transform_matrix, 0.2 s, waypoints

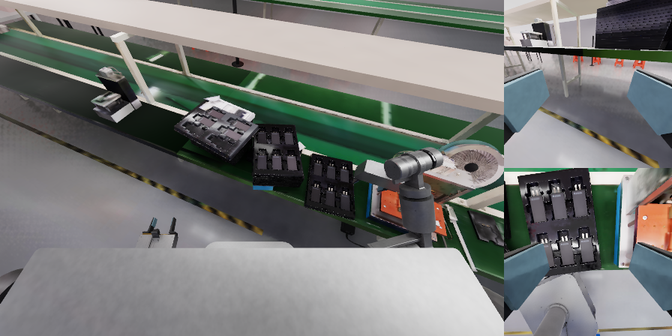R 408 -459 201, 30 -15 -94, -41 -91 1, 82. L 330 399 -23, 100 0 -2, 0 -100 1, 82. Base. Head 0 56. Camera 77 0 778, 57 -1 -82, 0 -100 1
right matrix: 0.861 -0.411 0.301 0.408 -0.383 -0.912 -0.149 -0.459 0.336 0.013 -0.942 0.201; gripper: 0.082
left matrix: 0.022 -0.001 1.000 0.330 0.012 -1.000 -0.001 0.399 1.000 0.012 -0.022 -0.023; gripper: 0.082
base: 0.000 0.000 0.000
head: 0.000 0.975

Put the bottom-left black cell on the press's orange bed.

right matrix: 0.861 -0.410 0.302 0.408 -0.382 -0.912 -0.149 -0.459 0.336 0.013 -0.942 0.201
left matrix: 0.022 -0.002 1.000 0.330 0.012 -1.000 -0.002 0.399 1.000 0.012 -0.022 -0.023
base: 0.010 0.003 0.013
